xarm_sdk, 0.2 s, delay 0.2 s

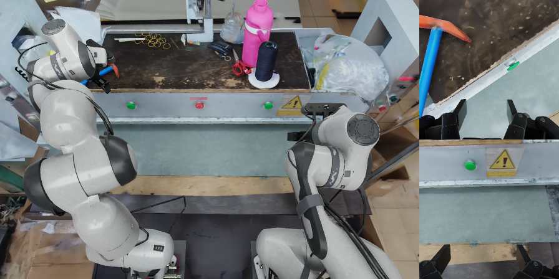R 352 -312 445, 47 -1 -88, -2 -100 -1, 88. L 612 468 425, 24 2 -97, -56 -81 -16, 58. Camera -108 -1 1203, 51 2 -86, 1 -100 -2
right.set_servo_cartesian([351.9, -311.6, 444.8, -179.7, -28.3, -1.5])
right.set_gripper_position(845)
left.set_servo_cartesian([611.5, 467.8, 424.8, -170.8, -10.4, -36.3])
left.set_gripper_position(557)

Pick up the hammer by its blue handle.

left.set_servo_cartesian([676.3, 502.8, 424.5, -172.1, -5.9, -43.2])
left.set_gripper_position(555)
